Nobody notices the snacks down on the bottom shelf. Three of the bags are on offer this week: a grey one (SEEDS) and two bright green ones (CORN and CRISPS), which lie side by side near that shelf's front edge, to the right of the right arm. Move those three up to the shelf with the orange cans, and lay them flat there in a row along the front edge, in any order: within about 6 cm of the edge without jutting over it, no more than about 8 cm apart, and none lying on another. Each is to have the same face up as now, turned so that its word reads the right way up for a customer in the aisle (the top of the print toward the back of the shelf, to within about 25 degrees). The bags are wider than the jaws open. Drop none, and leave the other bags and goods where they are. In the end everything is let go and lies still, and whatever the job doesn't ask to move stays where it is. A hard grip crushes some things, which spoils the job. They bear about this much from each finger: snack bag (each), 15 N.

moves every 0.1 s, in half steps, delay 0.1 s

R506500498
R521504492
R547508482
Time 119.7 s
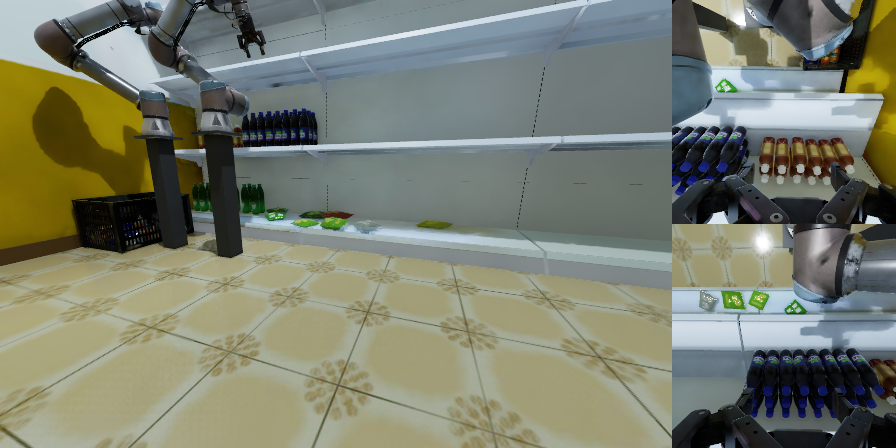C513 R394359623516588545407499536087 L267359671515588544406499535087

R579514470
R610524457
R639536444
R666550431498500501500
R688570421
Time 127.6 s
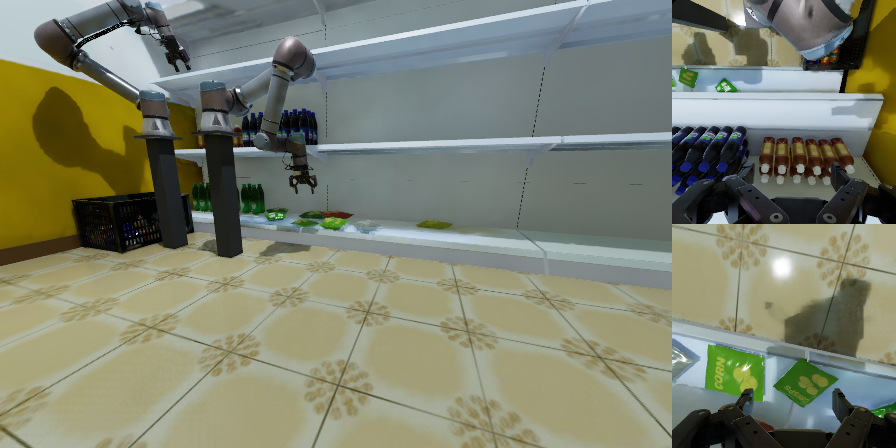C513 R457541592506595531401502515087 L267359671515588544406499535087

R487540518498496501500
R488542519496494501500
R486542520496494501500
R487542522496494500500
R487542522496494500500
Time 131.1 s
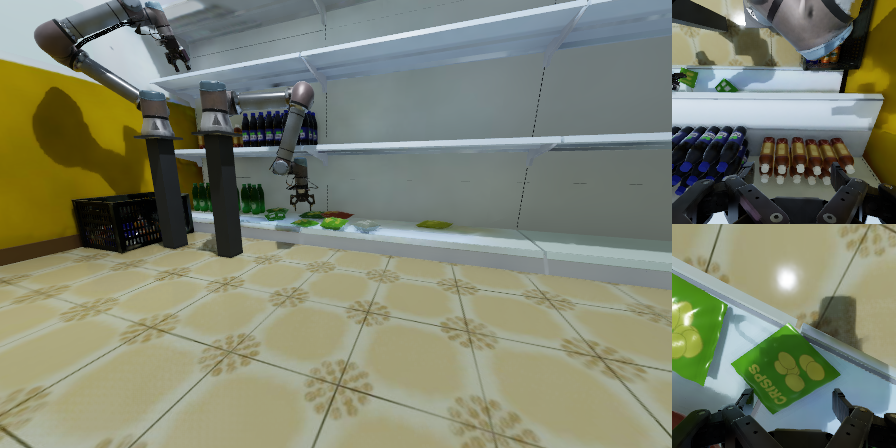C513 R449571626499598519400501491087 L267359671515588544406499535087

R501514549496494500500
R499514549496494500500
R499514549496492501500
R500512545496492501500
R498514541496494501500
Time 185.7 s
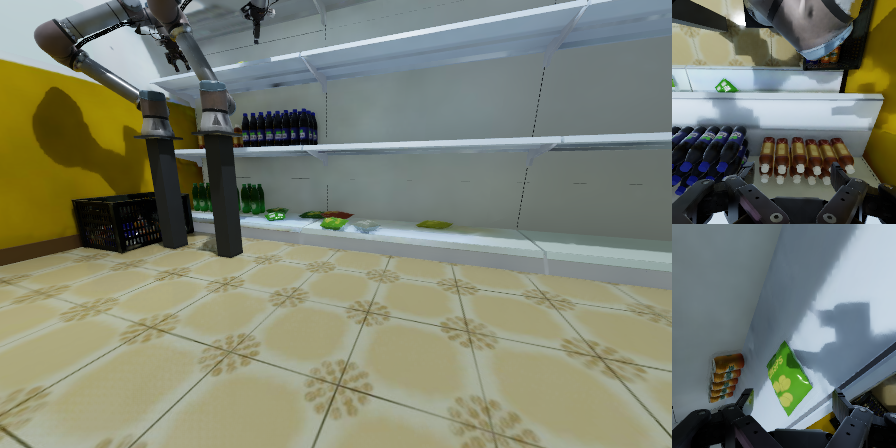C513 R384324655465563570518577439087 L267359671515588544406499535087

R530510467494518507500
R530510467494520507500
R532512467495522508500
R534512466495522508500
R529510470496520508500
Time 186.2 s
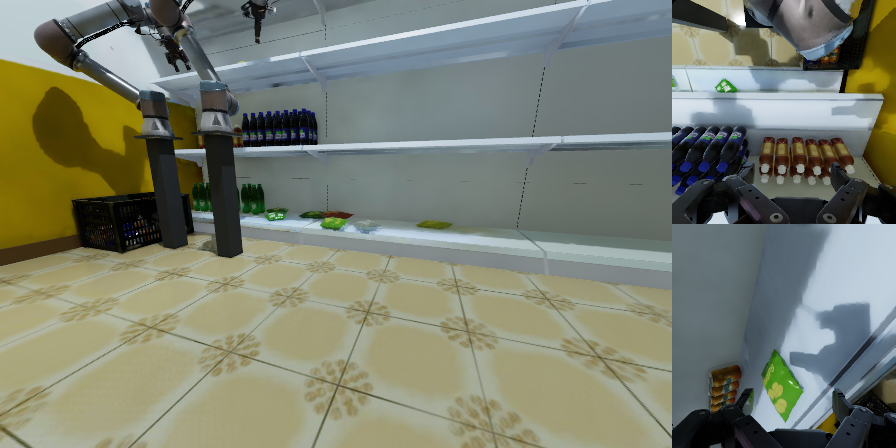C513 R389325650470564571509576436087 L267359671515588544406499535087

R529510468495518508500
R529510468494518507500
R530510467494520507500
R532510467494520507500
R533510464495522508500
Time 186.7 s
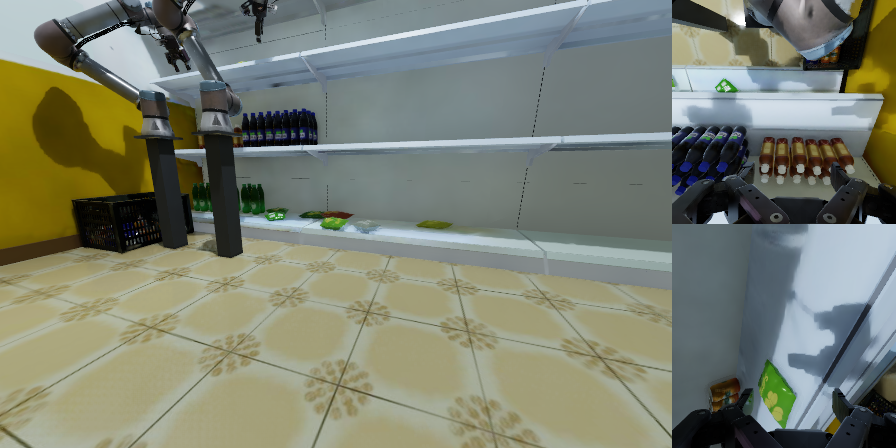C513 R393326645475565572500574433087 L267359671515588544406499535087

R530510467496518508500
R530510467496518508500
R530510467495518508500
R530510467494520507500
R532512467494520507500
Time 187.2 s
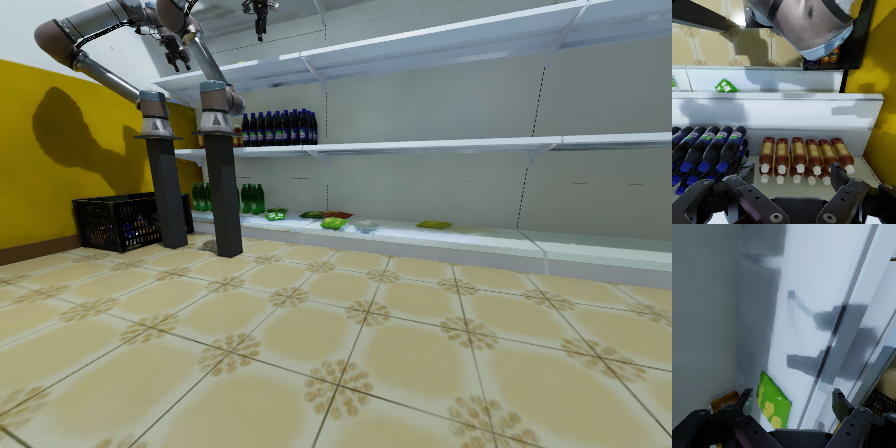C513 R398328640480566572491572431087 L267359671515588544406499535087

R532512467494522507500
R529510470494520507500
R529510470494520507500
R530510467495520508500
R532510467495520508500
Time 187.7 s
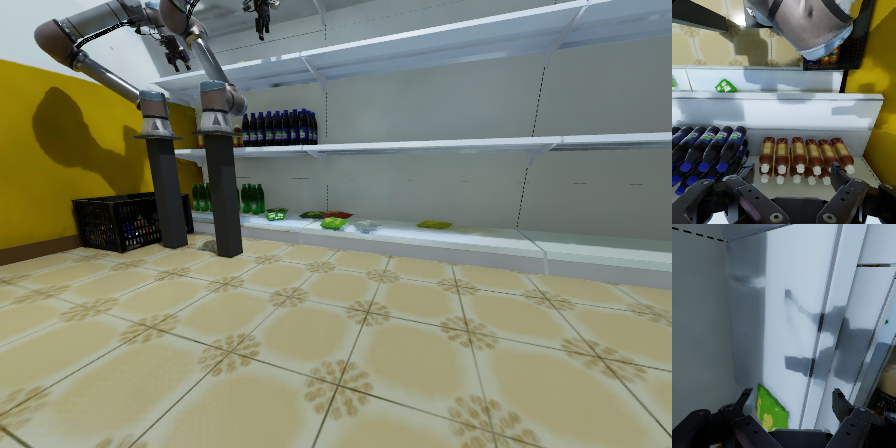C513 R403329635486568572480569431087 L267359671515588544406499535087

R534510466495520508500
R534512466495520508500
R531510469496518506500
R530510467496518506500
R530510467496518506500
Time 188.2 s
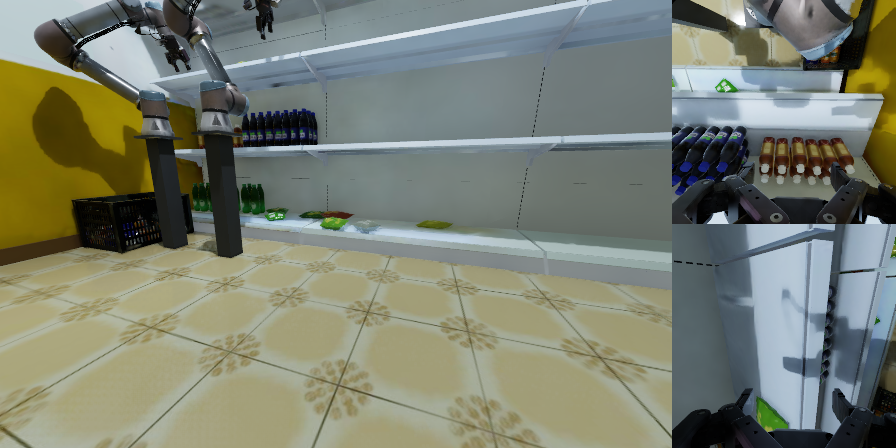C513 R408330631490569571471567431087 L267359671515588544406499535087

R532510467494520507500
R534512466494520507500
R533512464495522508500
R530510467496520506500
R530510467496520508500
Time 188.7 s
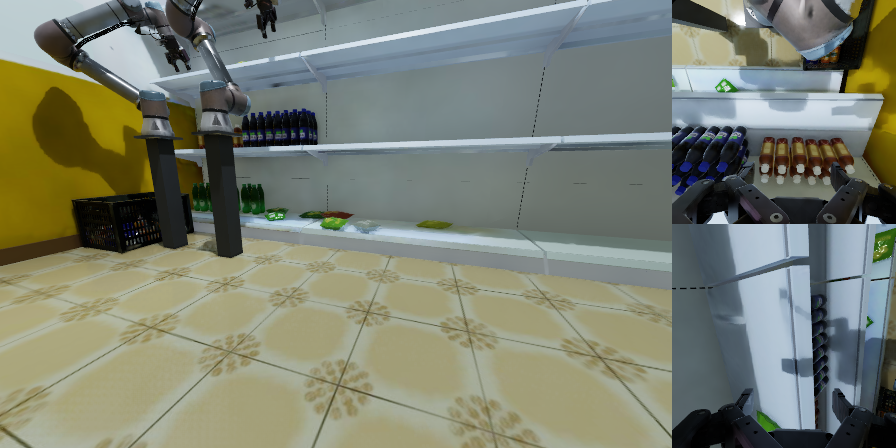C513 R413332626495571570462564433087 L267359671515588544406499535087

R530510467496520506500
R532510467494520507500
R534512466494520507500
R534512466495520508500
R531512469495518508500
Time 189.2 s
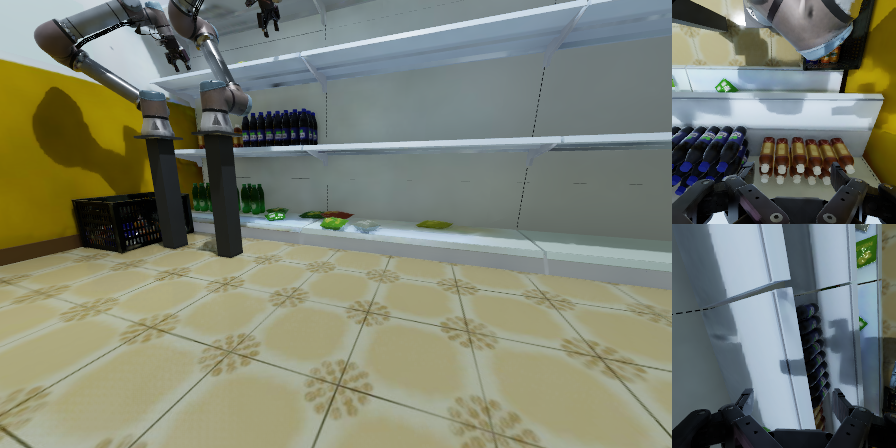C513 R417333621500573568453560435087 L267359671515588544406499535087

R531510469495518508500
R530510467494518507500
R532510467494520507500
R533512464494520507500
R533512464495522508500
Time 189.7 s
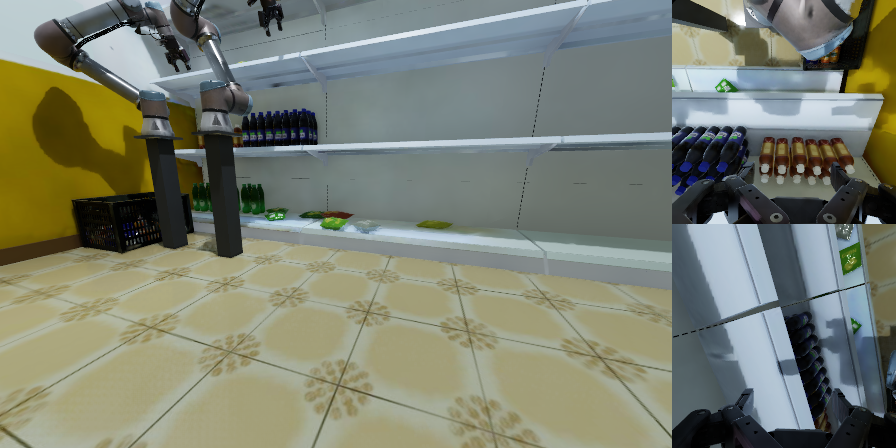C513 R422335616504575566445557438087 L267359671515588544406499535087

R530510467496520506500
R530510467496520508500
R530510467496518506500
R532512467496518506500
R532512467496518506500
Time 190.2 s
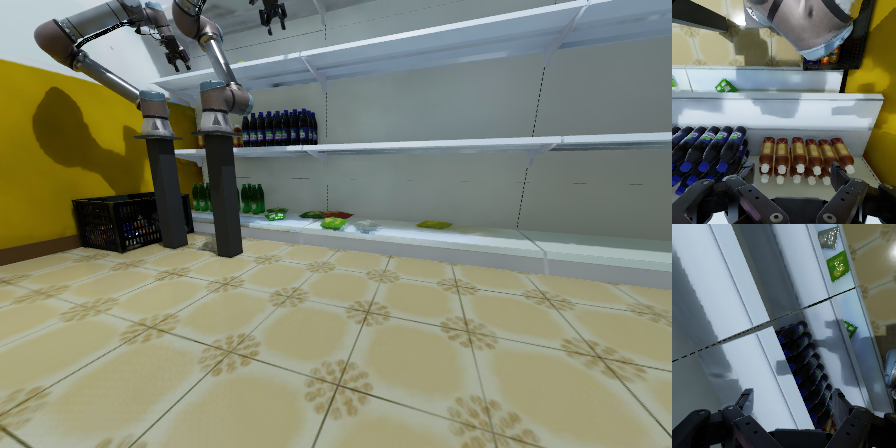C513 R427336611508577563437553443087 L267359671515588544406499535087

R531510469496518506500
R528510472496518506500
R523508476496516506500
R521508477496514506500
R520508480498512505500
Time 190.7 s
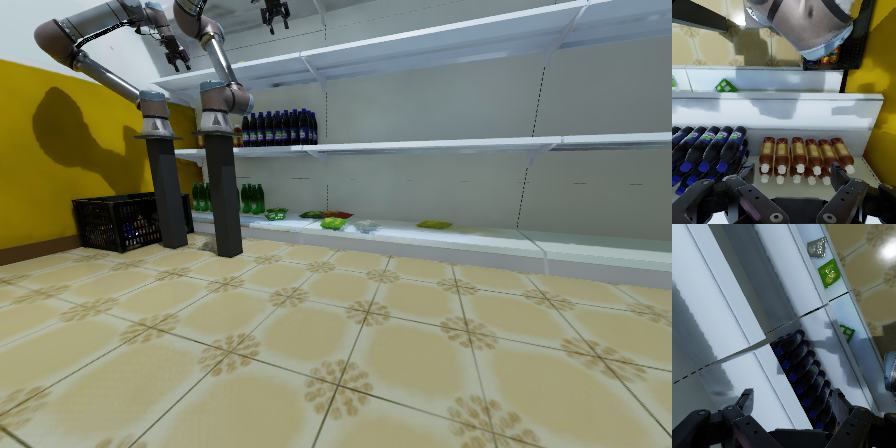C513 R431337606511579561431550448087 L267359671515588544406499535087

R518508480498510505500
R517506483498510505500
R515506484497510503500
R514506486497508503500
R512506487499508503500
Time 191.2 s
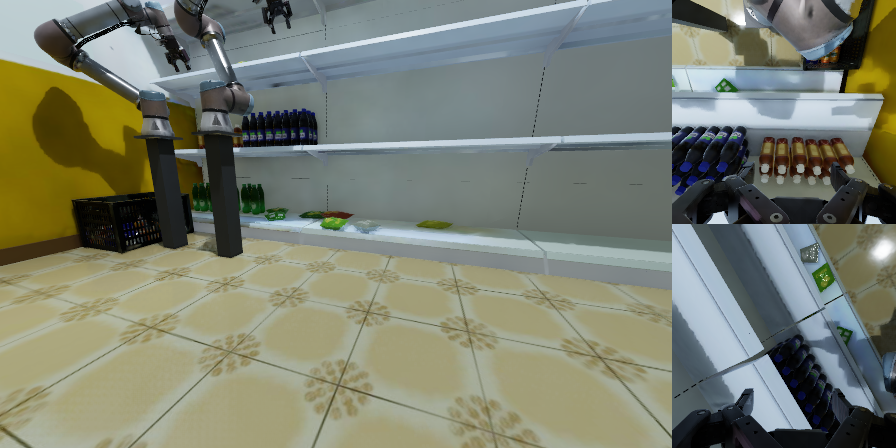C513 R434338604513580559427547451087 L267359671515588544406499535087

R510506488499506503500
R511506489499506503500
R509504490499506503500
R509504490499506503500
R507504491
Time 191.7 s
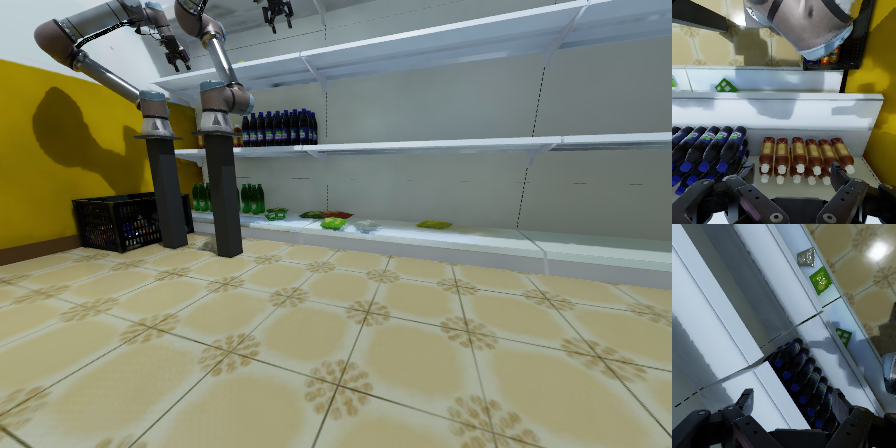C513 R435338602514581557425546453087 L267359671515588544406499535087

R508504493
R506504493499504503500
R506504493
R506504493
R506504493499504503500
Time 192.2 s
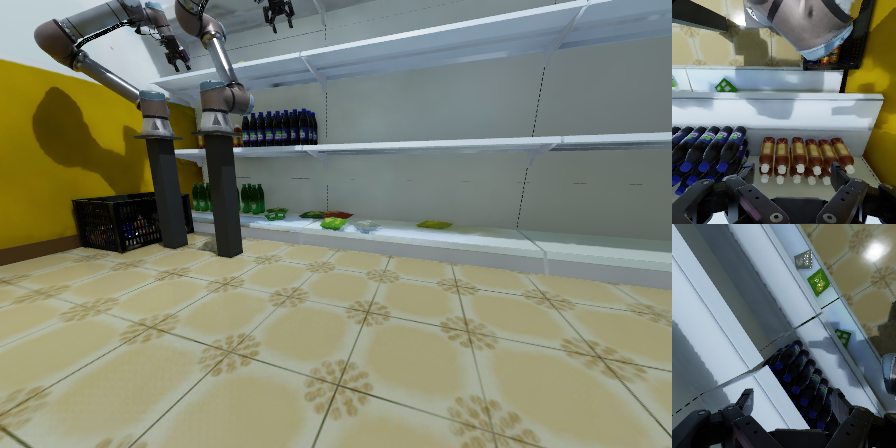C513 R436339601514581556423545454087 L267359671515588544406499535087

R506502493
R506502493
R506502493500504500500
R506502493
R505502496500504500500
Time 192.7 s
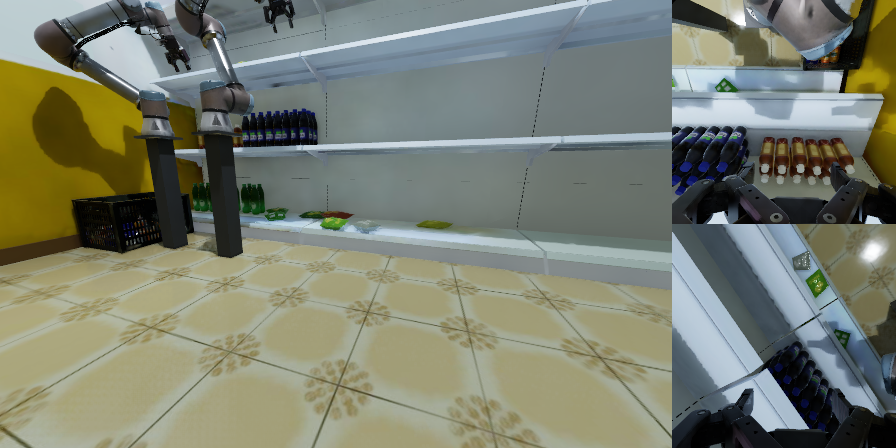C513 R437339600514582556422544455087 L267359671515588544406499535087

R503502497
hold
hold
hold
hold
